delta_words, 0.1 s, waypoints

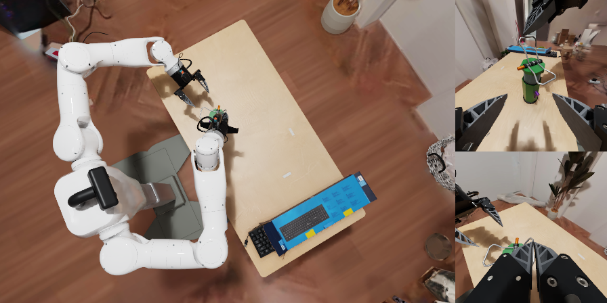R -10 1129 305, 24 64 73, 97 -12 -21, 4. L -116 1203 404, 61 51 -61, -70 0 -71, 82. Camera 1407, 0 99 14, 100 0 0

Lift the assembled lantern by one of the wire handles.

R right 10 down 3 near 3 tipaway 0 close 2 L left 1 up 1 near 1 tipaway 0 open 1
